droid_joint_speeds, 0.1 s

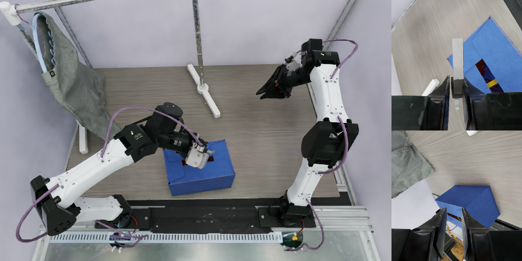R joints -6 111 115 -78 -42 27, 386 -218 254, 29 64 -71, -33 -63 -70, 20. L joints -50 69 66 -36 32 65, 176 -3 256, 2 -85 -52, -75 34 -57, 14. Camera -175 17 950, 51 1 -86, -1 -100 -2

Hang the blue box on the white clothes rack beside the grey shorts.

[-0.34, 0.01, 0.02, -0.03, 0.00, -0.01, 0.77, 0.01, -0.10, -0.16, 0.31, 0.05, -0.50, 1.00]
